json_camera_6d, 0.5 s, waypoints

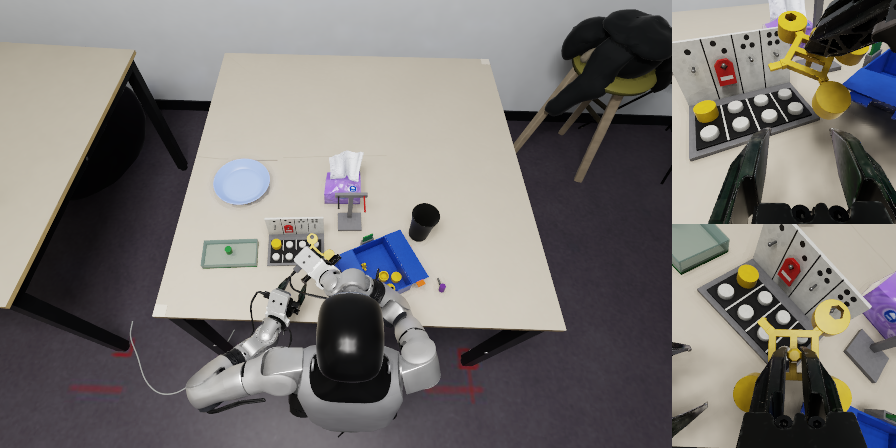R -65 88 1037, -38 -39 84, 68 -73 -3, 9. L -108 161 1045, 37 -71 60, 92 34 -16, 43. Camera 1077, 1 -48 -87
{"right": {"position": [-0.065, 0.088, 1.037], "rotation": [-0.624, -0.563, -0.542, 0.683, -0.730, -0.028], "gripper": 0.009}, "left": {"position": [-0.108, 0.161, 1.045], "rotation": [0.091, -0.615, -0.784, 0.924, 0.345, -0.163], "gripper": 0.043}}

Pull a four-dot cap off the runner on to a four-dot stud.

{"right": {"position": [-0.063, 0.086, 1.038], "rotation": [-0.625, -0.566, -0.538, 0.685, -0.728, -0.030], "gripper": 0.000}, "left": {"position": [-0.085, 0.169, 1.037], "rotation": [0.067, -0.520, -0.852, 0.932, 0.337, -0.131], "gripper": 0.044}}
